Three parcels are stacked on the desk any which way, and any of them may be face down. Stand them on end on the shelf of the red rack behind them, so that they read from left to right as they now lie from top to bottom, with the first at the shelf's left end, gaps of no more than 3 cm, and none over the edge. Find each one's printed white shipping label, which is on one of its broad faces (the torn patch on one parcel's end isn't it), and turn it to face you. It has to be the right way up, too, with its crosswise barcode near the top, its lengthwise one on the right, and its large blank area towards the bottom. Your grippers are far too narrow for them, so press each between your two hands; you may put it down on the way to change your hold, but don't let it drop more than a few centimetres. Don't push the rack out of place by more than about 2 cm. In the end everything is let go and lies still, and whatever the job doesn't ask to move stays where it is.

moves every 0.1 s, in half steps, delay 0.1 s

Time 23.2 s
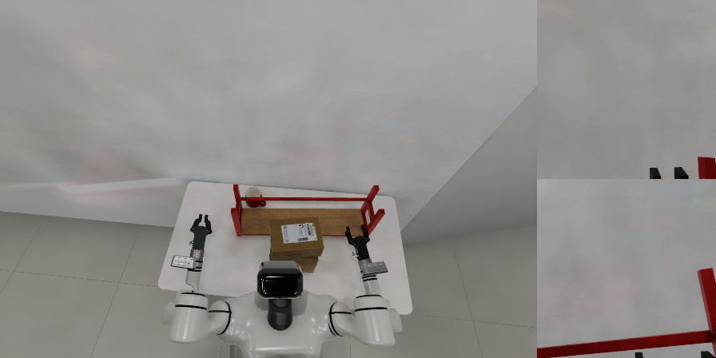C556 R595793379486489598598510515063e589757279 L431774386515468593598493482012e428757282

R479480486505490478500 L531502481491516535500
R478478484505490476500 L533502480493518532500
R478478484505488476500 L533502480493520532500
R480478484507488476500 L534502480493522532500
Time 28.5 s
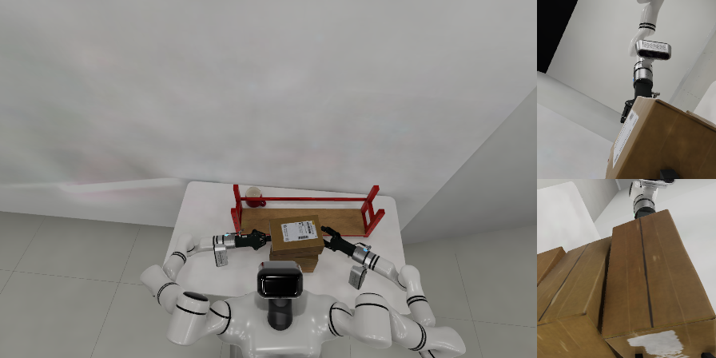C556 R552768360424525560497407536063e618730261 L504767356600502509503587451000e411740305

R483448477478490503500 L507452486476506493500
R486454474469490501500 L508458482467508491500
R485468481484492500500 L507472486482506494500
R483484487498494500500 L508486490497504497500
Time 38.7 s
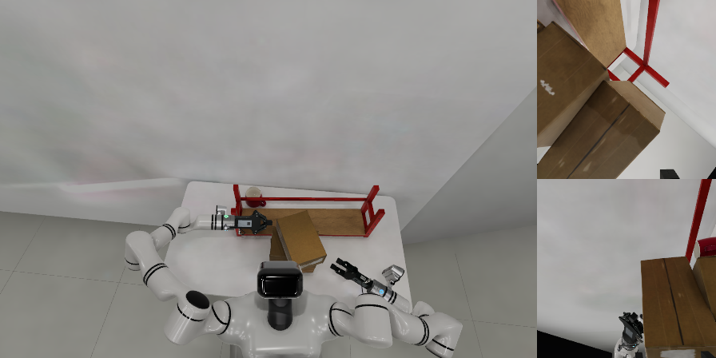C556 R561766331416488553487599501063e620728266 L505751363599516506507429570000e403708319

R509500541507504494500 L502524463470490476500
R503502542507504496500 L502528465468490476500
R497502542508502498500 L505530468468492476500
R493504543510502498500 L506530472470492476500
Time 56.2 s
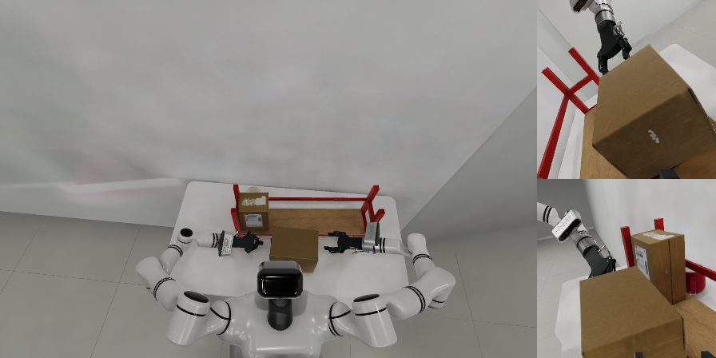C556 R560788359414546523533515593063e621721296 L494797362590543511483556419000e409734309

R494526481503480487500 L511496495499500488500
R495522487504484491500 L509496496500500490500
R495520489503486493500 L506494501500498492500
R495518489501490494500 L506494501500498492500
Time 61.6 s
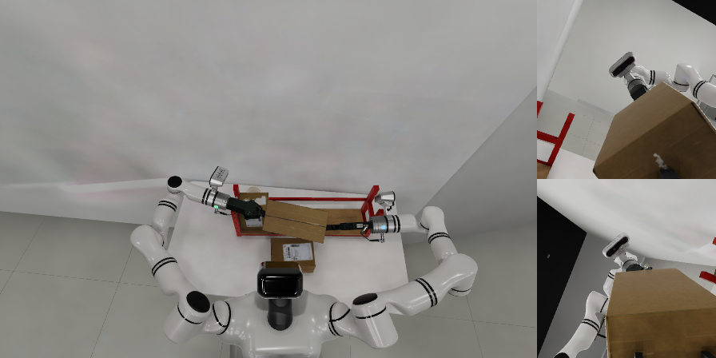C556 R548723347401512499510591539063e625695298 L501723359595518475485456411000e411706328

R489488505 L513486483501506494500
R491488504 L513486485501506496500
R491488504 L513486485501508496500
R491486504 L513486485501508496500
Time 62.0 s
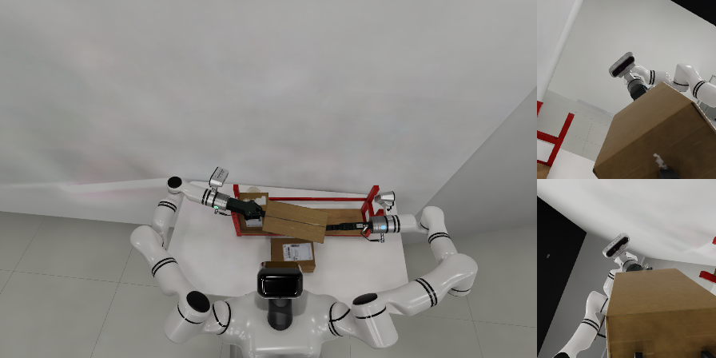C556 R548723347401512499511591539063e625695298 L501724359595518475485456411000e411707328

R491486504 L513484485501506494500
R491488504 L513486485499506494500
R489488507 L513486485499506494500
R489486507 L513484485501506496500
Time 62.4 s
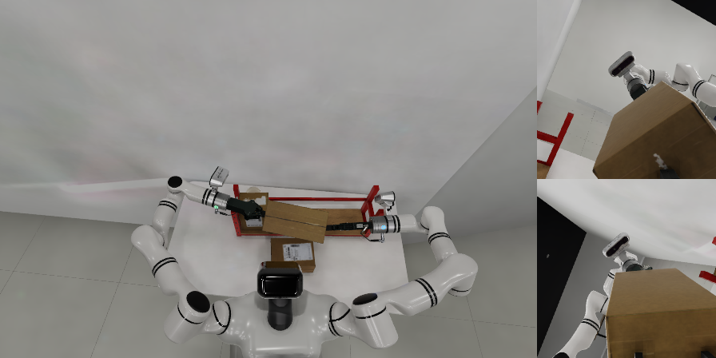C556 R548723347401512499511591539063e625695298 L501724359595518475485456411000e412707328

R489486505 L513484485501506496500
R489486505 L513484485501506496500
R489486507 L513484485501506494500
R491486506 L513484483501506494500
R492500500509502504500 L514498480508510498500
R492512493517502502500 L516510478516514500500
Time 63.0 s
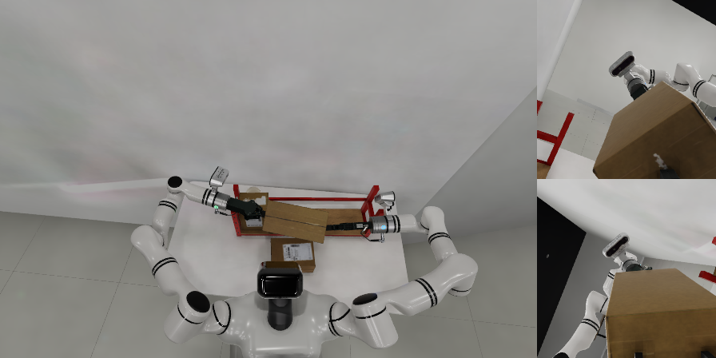C556 R548724346401512499511591540063e626695297 L501724359595519475485457411000e412707328

R493522489520504500500 L515522476522516505500
R493526487524506499500 L517526476526518507500
R493528485526510498500 L518530478530520508500
R493530485528510498500 L518530482532520507500
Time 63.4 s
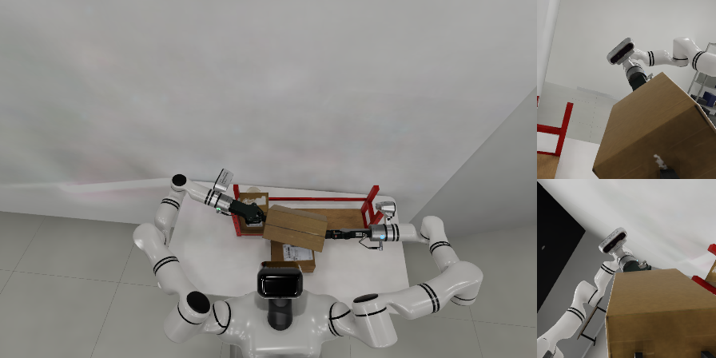C556 R548731343401515505515583554063e627696291 L501731357591530472480472406000e414705329

R492532483528512496500 L521532483532522507500
R492532483526512496500 L522532487530522508500
R493534485524514497500 L523532491530522506500
R491536488526516496500 L521534495530522504500
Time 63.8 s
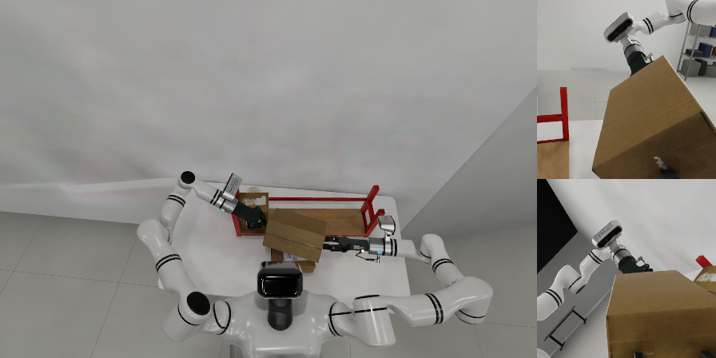C556 R548741340403519517525569568063e629697281 L502741357584546470470493405000e417704332

R489538486523516495500 L522538497530522504500
R489540488523518495500 L522538499530520504500
R487540488523520493500 L525540501530522504500
R485540489521520493500 L525542503529522502500
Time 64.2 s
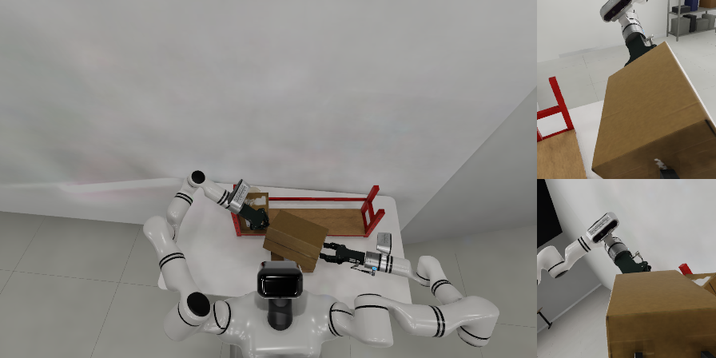C556 R548752337408522532539553575063e629701269 L503752360576558472458512410000e421704334

R484540491521522493500 L528542504529522502500
R482540492521524493500 L528542504529522502500
R480540492521526493500 L529544502531522501500
R480540494519526494500 L529546502531522499500
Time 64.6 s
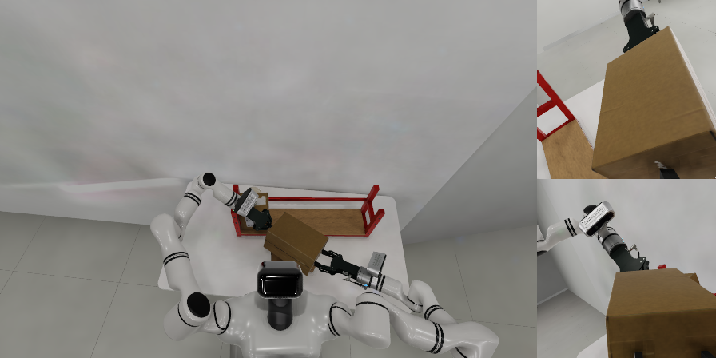C556 R546764334417525549555536575063e624708255 L506763364570568478445531422000e424705336

R478540495519528492500 L531548499529522500500
R477540497519528492500 L531550499529520500500
R475536497517528494500 L530548497528518498500
R475534499517528494500 L530546495526516498500
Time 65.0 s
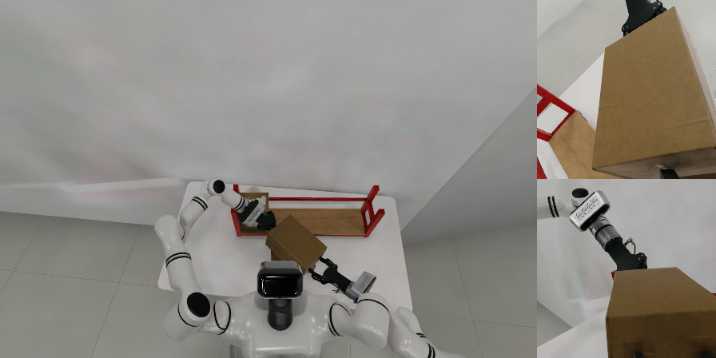C556 R544776332430526567572520567063e612718239 L509774369566574488436547439000e426709336

R476532501515528495500 L531544491524516497500
R476528501515526495500 L531542491522516497500
R478524503513522495500 L528538488518512498500
R480518504512520497500 L525534484516510497500
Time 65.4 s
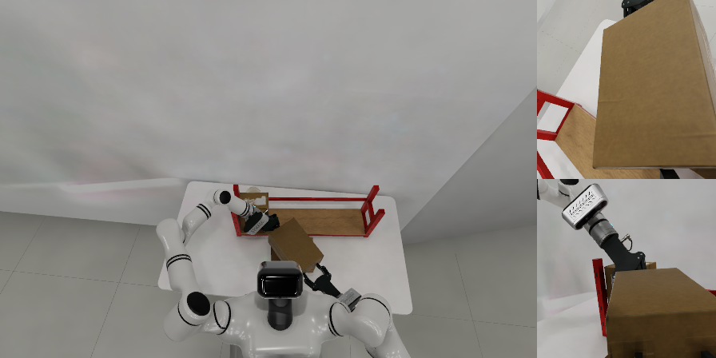C556 R540787330446525580584507554063e593727227 L512784373565576498431557455000e425714334

R485510507510514500500 L520530481509508496500e499532488
R488506509507508505500 L518528478503506497500
R492502512507504505500 L515522476499506496500
R494502511507502503500 L515522474495506497500
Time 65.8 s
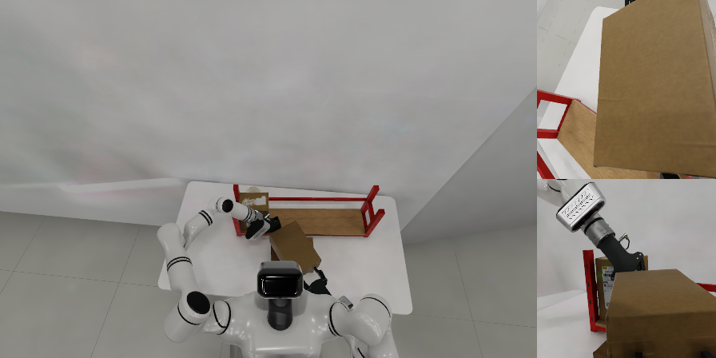C556 R538793329453524585588504548063e582732225 L514790374565575504431562463000e425718332

R495500513507500503500 L513520475493504497500
R495498513507500503500 L513518475496504499500
R494492511507500503500 L505514487496506499500
R496492509505500503500 L499510496493506497500
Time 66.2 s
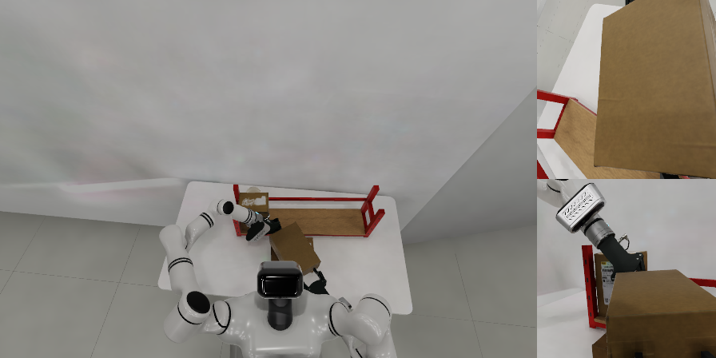C556 R538796329453523585588504547063e581734226 L514794375566575504431562463000e426721332

R505496495 L497508503493504497500
R512496481 L491508514
R527500482499494494500 L478498513506502501500
R538502485495486489500 L468488503515502501500
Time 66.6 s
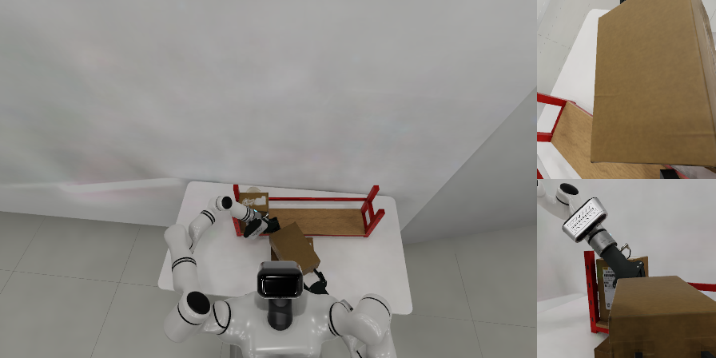C556 R539795327452522585588504548063e582734227 L513795376567574501431563464000e428722332

R544498494494478483500 L450490497520504500500
R545500498493472477500 L438494497524506499500
R543498507492468475500 L437498493526506498500
R539498512492468475500 L443502490529506500500
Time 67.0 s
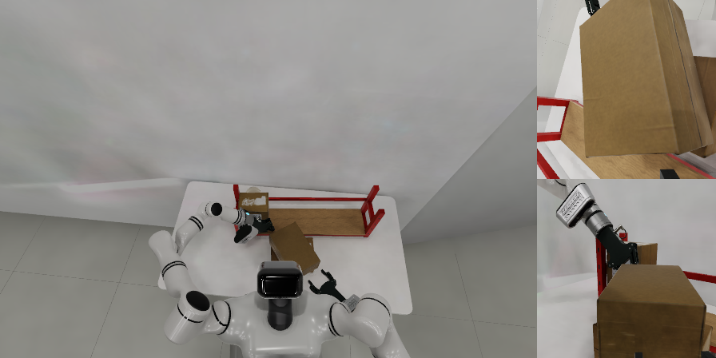C556 R548796326443532575579497561063e597728230 L505792376569572509431569478000e417722326

R534496517492466475500 L449506485529506500500
R531498520492466475500 L455508483526506498500
R528496525492466475500 L465510479526506496500
R525498527492466475500 L472510475526508496500
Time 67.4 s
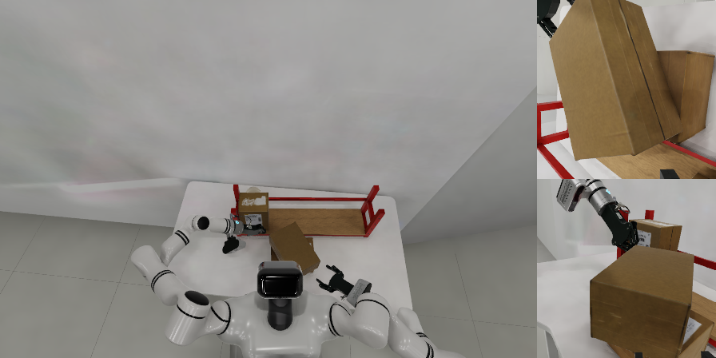C556 R554796329434547559563491577063e616718244 L496792373571568520431573497000e406725315

R521496530494466475500 L481510471524508497500
R520496533494466475500 L485510470524508497500
R516494535492464475500 L495508466524508497500
R517494539494466475500 L500508463524508497500
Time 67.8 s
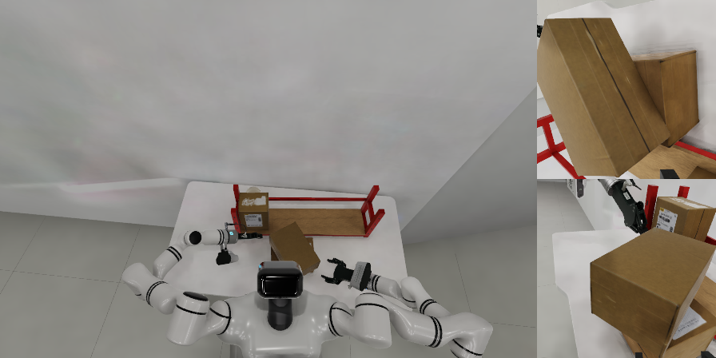C556 R558796334432562539542490590063e627708265 L493793367574561528434573516000e402730302

R513494542496466474500 L506506462523510495500
R509494539494466475500 L508506463523508495500
R502492545495464477500 L512504462523508493500
R497492544493464477500 L514504462523508493500
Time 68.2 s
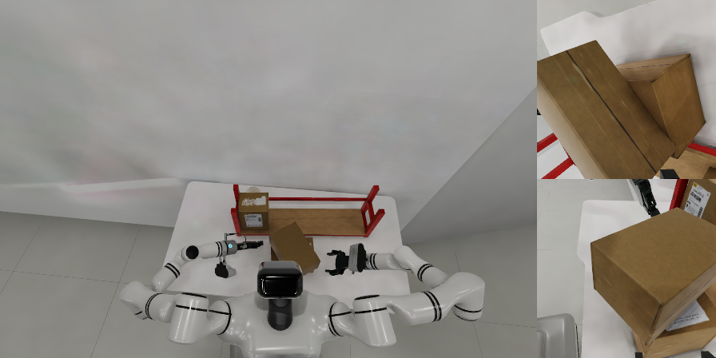C556 R561796341437575518518491598063e628698288 L494793360578553533438570536000e402736290

R492492545493466477500 L516506462521508493500
R485492544495466479500 L520504461521510493500
R479492544493466479500 L519504465521508493500
R472494541491466479500 L519504467523508495500
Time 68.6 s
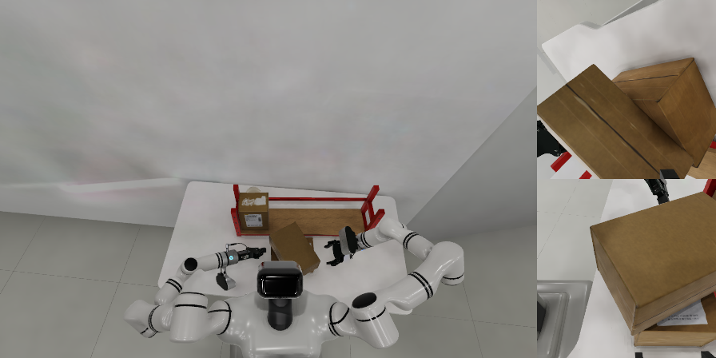C556 R560795348449586500494497600063e620695308 L498794353583543536444563553000e406743278

R464494543493466479500 L519504467523508495500
R462494539491466479500 L520506469521508493500
R460494533492468481500 L521506473519508494500
R463496527492474483500 L520504477517506494500
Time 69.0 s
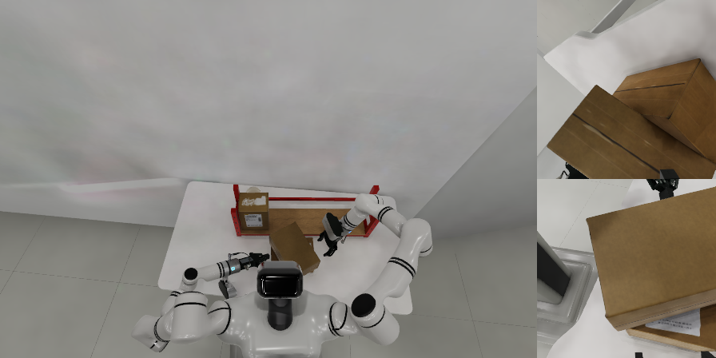C556 R556794356465592484472506596063e606695325 L501795346587534537450553568000e413748269

R469498519493480487500 L516502482513506495500
R478498511496488493500 L510502490505502497500
R483500508497490495500 L508502492506502499500
R485500507496488493500 L510502492508504498500
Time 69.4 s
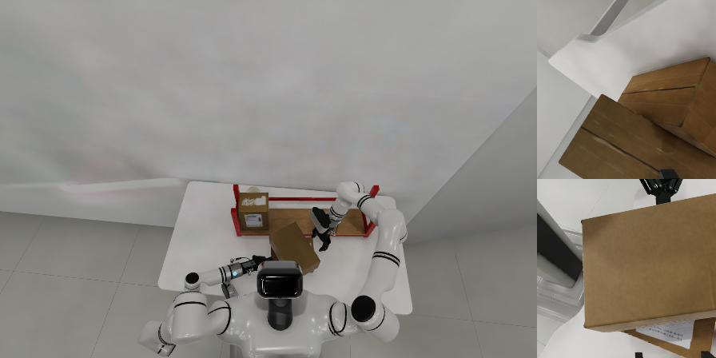C556 R551794360475594477462513592063e592697334 L504795344589529536454548575000e418751266

R481500508496490493500 L510502492508502498500
R481500506497490495500e458518513 L510502492508502498500
R485500505497490495500e457520511 L510502490506504499500
R482500504497490495500 L510502492506502499500
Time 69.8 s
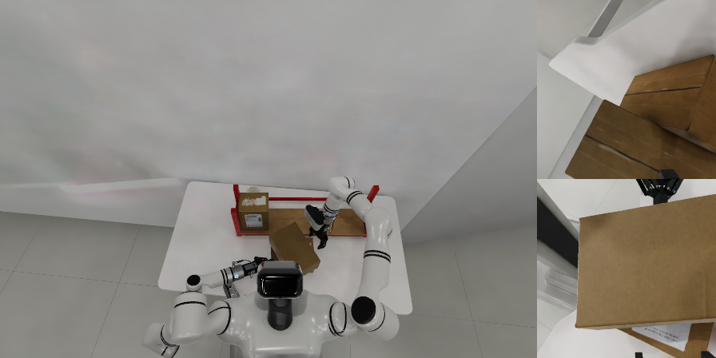C556 R549794362482595473457517589063e583700337 L506795342590526536456544579000e420752265

R484498503497492497500 L509500494506502499500
R488498501 L505502495
R496500499 L500502498
L500500500
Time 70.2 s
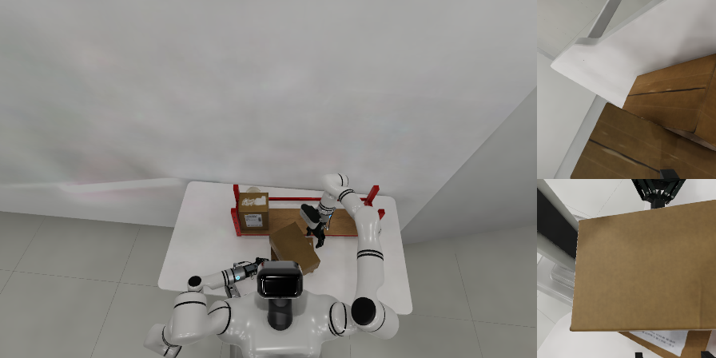C556 R547794363484594471454519587063e577701339 L508795341590524536457541580000e421752265

hold
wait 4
R487502495 L511502506
R473502488 L521502514
R471500488 L523502513
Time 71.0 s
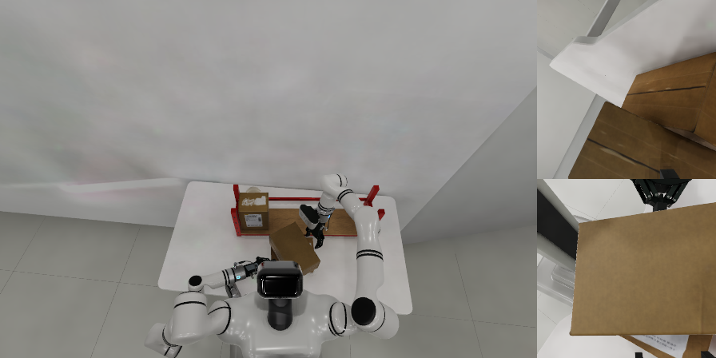C556 R545794362485594471454519587063e576701339 L509795342590524536457541580000e422753266

R480498492 L521502510
R480498492 L515500505
R477496491 L511498504
R477492491 L509494502
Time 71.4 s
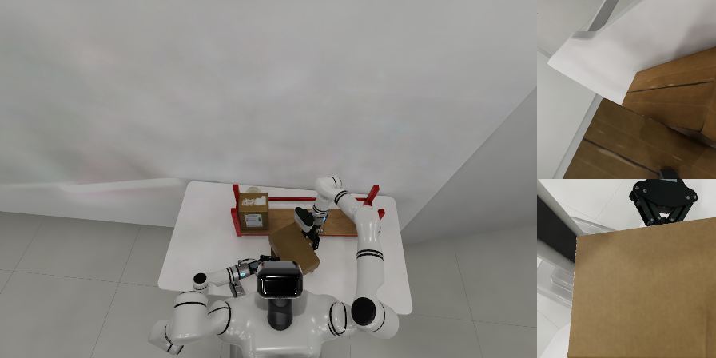C556 R541794360486595471454520586063e577700339 L512795344590524536457542580000e423754268

R475488487 L509492504
R473474488 L507476503
R473460490 L506460501
R471452480492508512500 L501450496502506491500
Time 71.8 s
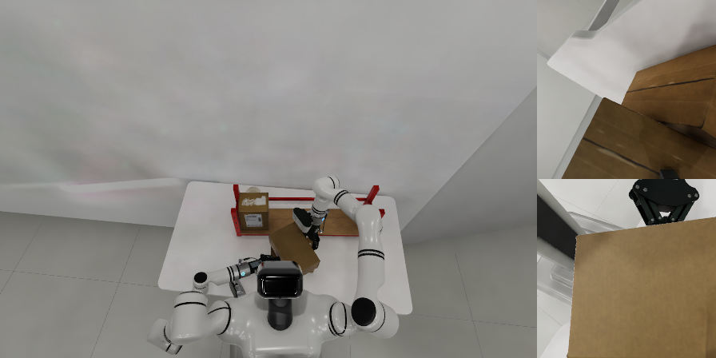C556 R542792360488595473455519587063e578698339 L512794344590525536456542580000e422753268

R468452468485516518500 L496452491501510487500
R469458464482522522500 L494454491498512482500e481492527
R473462463479528527500 L494456491498514480500e485496534
R474474475486518521500 L497472495499510488500
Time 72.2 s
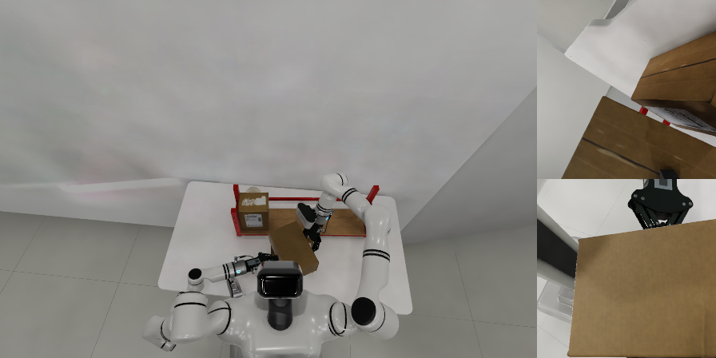C556 R541785355477592467464524590063e583696338 L510786343594518530465546582000e419752270

R477484489494506511500 L506484499501504494500
R476488495497500507500 L506490499
R476488495499500506500 L506488501
R476490495499500506500 L506488501
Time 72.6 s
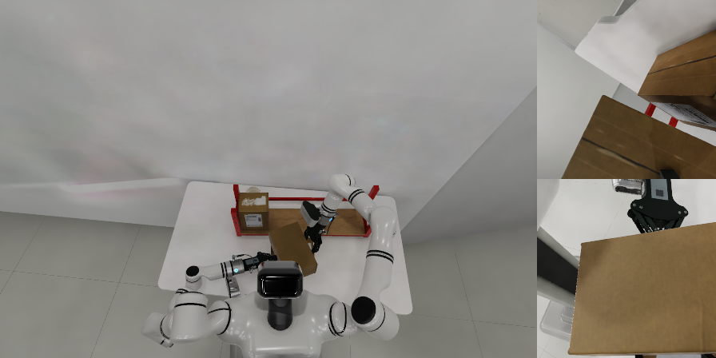C556 R540784353472589465468526591063e586697336 L509785342595516527468547582000e418752273

R478490495499500506500 L506488499
R478490495497500507500 L506488499
R476490495498500509500 L506488501
R476490495497500507500 L506488501
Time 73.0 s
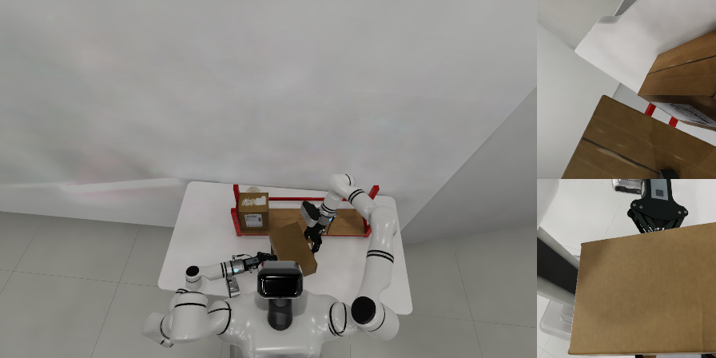C556 R540783353472589465468526591063e586696336 L509785342595516527468547582000e418752273

R478490495499500506500 L506488501
R476490495499500506500 L506488499
R478492495497500507500 L506488499
R478492495497500507500 L506488499
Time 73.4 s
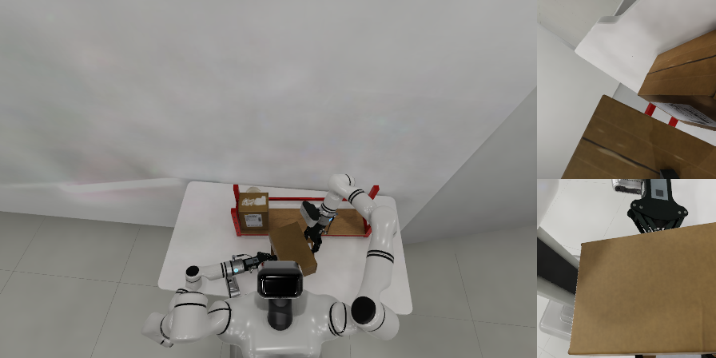C556 R540783353472589465468525591063e587696336 L509785342595516527468547582000e418752273

R476490495499500506500 L506488499
R478490495499498506500 L506488499
R478490495500498508500 L506488501
R476490495498500509500 L506488501
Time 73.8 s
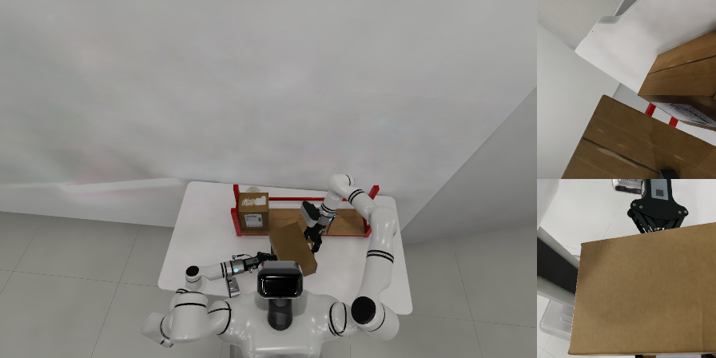C556 R540784353472589465468525591063e587696336 L509785342595516527468547582000e418752273

R475486489494504510500 L506484499501502494500
R472482486492510512500 L506478499498504490500
R471478482489514517500 L504472499497508488500
R471472482488516521500 L502470498497510486500
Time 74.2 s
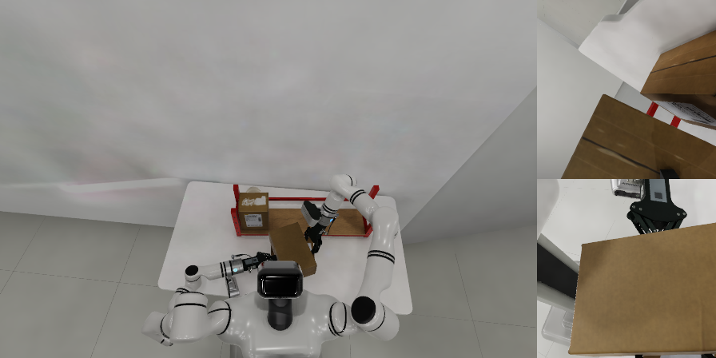C556 R540783352469588464471527592063e588697336 L509784342596514526471549582000e418752274

R469466478483522526500 L500466498496510482500
R471460478482528529500 L500460498494510481500
R473460481482530529500 L500458502491510479500
R474458483482528531500 L500458502491510479500
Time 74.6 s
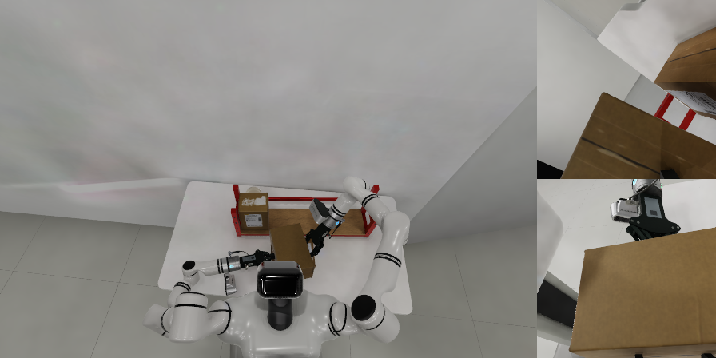C556 R539779348452579462482534592063e596699332 L507779342598505519481555581000e418752280

R475460489482528531500 L501462506489510480500
R477460491482530531500 L504458507489508480500
R479460497482530531500 L507458511487506480500
R479460498482528531500 L507460511487506480500
